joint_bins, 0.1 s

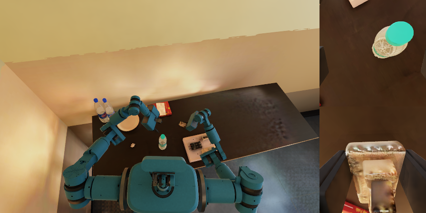R joints 139 -97 63 76 30 -104 -29, 537 -197 58, 14 32 -94, -92 39 0, 36. L joints -143 -99 140 -103 -62 108 18, 414 31 273, -11 -45 -89, -97 26 -1, 72. Camera -113 15 1344, 54 1 -84, 3 -100 0

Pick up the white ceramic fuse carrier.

133 127 120 128 137 127 129 0 128 128 128 128 128 128 128 255
